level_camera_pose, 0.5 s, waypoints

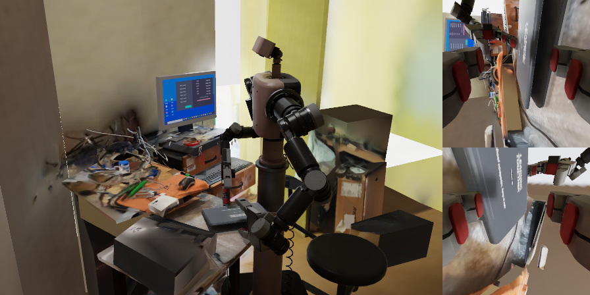R 28 840 1646, 2 34 -94, 1 -94 -34, 106. L 83 839 1471, -26 25 93, 8 97 -24, 106. Camera 919, 0 34 94, 100 0 0
R507710661502534406501406466106 L521710618474525593508597476106

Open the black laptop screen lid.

R507710662502534406501406466105 L521709618474524593507597477106
